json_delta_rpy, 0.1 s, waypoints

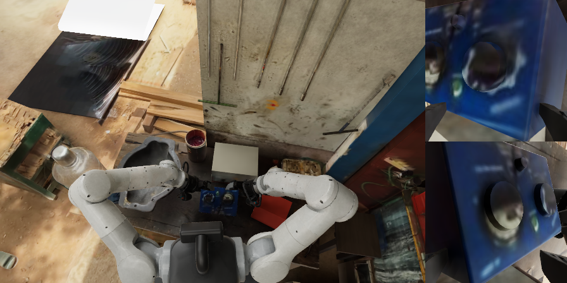R 325 -138 175, 15 62 -77, 11 76 64, 80. L 339 -5 170, -1 -61 -79, 22 77 -60, 80. Camera -99 -34 1329, 52 -1 -86, -4 -100 -1

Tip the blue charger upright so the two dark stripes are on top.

{"right": {"position": {"x": -14.8, "y": 8.6, "z": 6.6}, "rotation": {"roll": 0.9, "pitch": -1.5, "yaw": 0.5}}, "left": {"position": {"x": -15.9, "y": -3.2, "z": 7.6}, "rotation": {"roll": -1.3, "pitch": -0.1, "yaw": -0.4}}}
